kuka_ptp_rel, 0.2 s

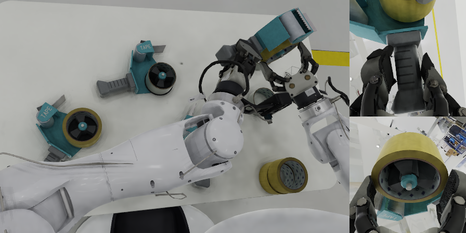R joints -92 -45 71 -102 99 -5 11, 478 -227 240, 91 41 -4, -38 79 -49, 95. L joints 49 -77 -14 -98 141 -16 -47, 456 -113 268, 86 -46 -22, -14 20 -97, 36. Camera 161 205 848, 24 -25 -94, -6 -97 24

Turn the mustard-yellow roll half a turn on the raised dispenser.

R: PTP_REL {A1 -1.83, A2 -4.81, A3 4.78, A4 -0.10, A5 16.71, A6 8.14, A7 -1.84}
R: GRIP(55.0)
L: GRIP(0.0)
